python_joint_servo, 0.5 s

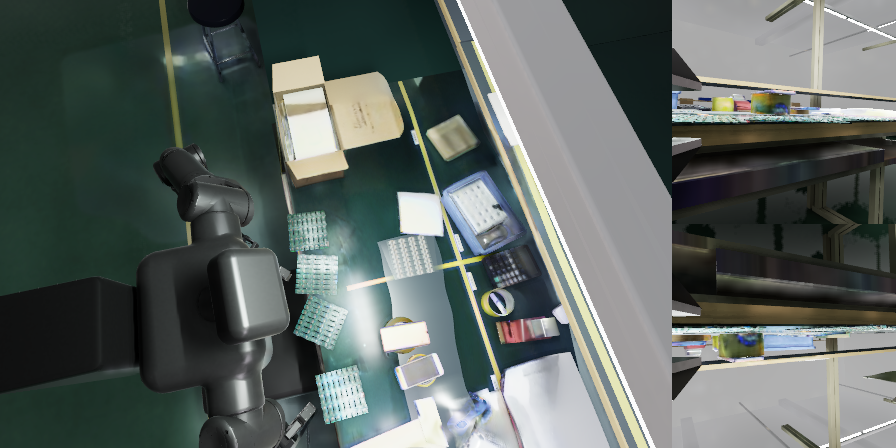R joints 56 -44 13 -88 77 -6 -69, 80 -277 11, 83 56 0, 1 -2 100, 32. L joints 41 51 -47 -100 -74 20 57, 82 137 11, 77 -64 -2, -3 -1 -100, 37. Camera 197 -114 1213, 7 31 -95, 98 -22 0
right.servo_j([0.978, -0.763, 0.220, -1.544, 1.343, -0.100, -1.212])
right.gripper.move(0.032)
left.servo_j([0.712, 0.892, -0.827, -1.747, -1.295, 0.354, 0.989])
left.gripper.move(0.037)

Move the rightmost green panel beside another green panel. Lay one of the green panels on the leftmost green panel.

right.servo_j([0.941, -0.749, 0.238, -1.501, 1.364, -0.101, -1.229])
left.servo_j([0.686, 0.865, -0.833, -1.698, -1.317, 0.352, 1.008])
left.gripper.move(0.036)
